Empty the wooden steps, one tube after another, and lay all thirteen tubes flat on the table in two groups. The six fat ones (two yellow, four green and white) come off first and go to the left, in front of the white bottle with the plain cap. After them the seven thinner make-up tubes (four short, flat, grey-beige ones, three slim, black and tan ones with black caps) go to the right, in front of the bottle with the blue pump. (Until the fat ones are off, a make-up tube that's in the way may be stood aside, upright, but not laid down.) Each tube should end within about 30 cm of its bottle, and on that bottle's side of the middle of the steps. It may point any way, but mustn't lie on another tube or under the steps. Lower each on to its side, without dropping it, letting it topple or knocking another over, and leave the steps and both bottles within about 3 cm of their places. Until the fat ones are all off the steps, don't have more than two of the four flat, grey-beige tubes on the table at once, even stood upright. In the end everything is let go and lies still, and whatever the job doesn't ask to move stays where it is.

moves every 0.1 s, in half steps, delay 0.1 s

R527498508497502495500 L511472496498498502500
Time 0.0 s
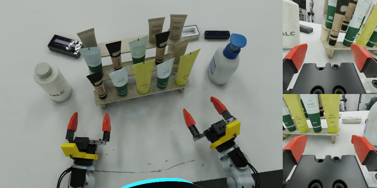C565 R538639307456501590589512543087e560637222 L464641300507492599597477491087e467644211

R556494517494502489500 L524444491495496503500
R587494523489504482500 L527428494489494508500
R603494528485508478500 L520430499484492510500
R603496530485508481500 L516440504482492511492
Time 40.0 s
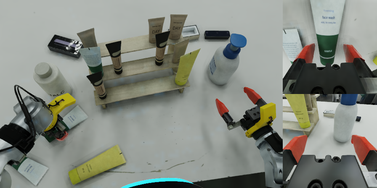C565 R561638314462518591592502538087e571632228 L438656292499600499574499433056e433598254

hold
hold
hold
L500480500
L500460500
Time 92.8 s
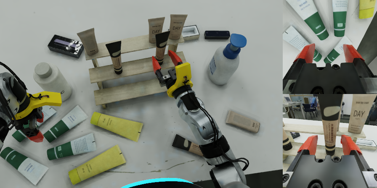C565 R511626340461502592592503539044e550636260 L433638287506597476531475408055e436583254

R495506517498500498473
R497502510500500498473
R500500502500500498485
R500500502500500498490
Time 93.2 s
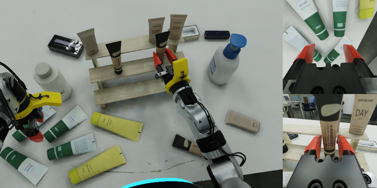C565 R511627342461502592592502539028e549635262 L433638287506597476531475408055e436583254

R500498502500500500490
R500498502500500500490
R500492502
R500484502
R502474498
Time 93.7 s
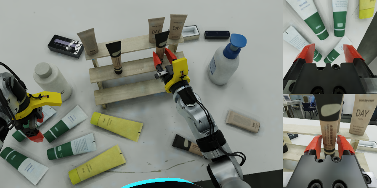C565 R510626342461503592592502539028e549635262 L433638287506597476531475408055e436583254

R505466495
R507474497
R504484499
R504490501
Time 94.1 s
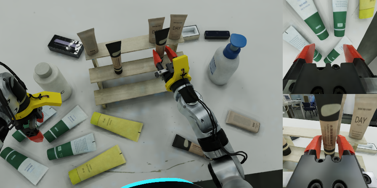C565 R510623342461503592592501539028e549634263 L433638287506597476531475408055e436583254

R504490501
R504492501
R504492501
R502494500
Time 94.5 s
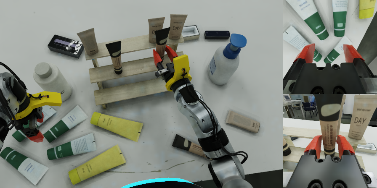C565 R511623342461503592592502539028e550634263 L433638287506597476531475408055e436583254

R502496500
hold
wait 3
R511498479501496492490
R523496457500492486490
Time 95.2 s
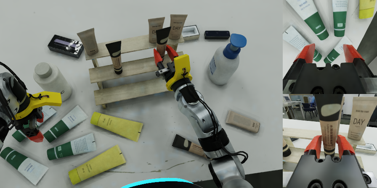C565 R512622341461502592592501539028e553633262 L433638287506597476531475408055e436583254

R543508444499478464490
R551518445498468449490
R570530454497464437490
R575538459495462439490
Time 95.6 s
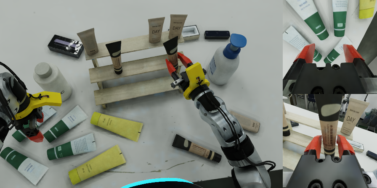C565 R521624332449515585581475553028e566629257 L433638287506597476531475408055e436583254

R588540465497462439490
R594538468499462439490
R606540468497464437490
R611540464495464437490
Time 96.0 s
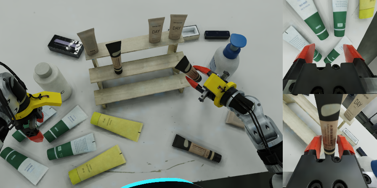C565 R536631324439539569550452572028e579617252 L433638287506597476531475408055e436583254

R619538459493464436490
R624538454490462436490
R628534445485464437490
R631532439481466440490e509468493
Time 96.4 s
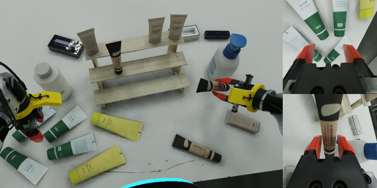C565 R555637316443565550509444582028e584608249 L433638287506597476531475408055e436583254

R630530431476468442490e504474499
R630528429472470443490
R629526424468470443490
R627528422466472442490
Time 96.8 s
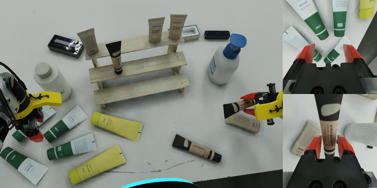C565 R574642304460587528473459587028e584603250 L433638287506597476531475408055e436583254

R620534419462474442490
R611536422460474441490
R591540435460474443490
R578548441458476443490e490490523
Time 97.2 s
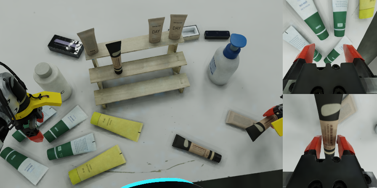C565 R590646294488599505447489584028e583601254 L433638287506597476531475408055e436583254

R551556455466484458490e494496515
R538554465476494472490
R524544477486502486490
R517532484493504493490
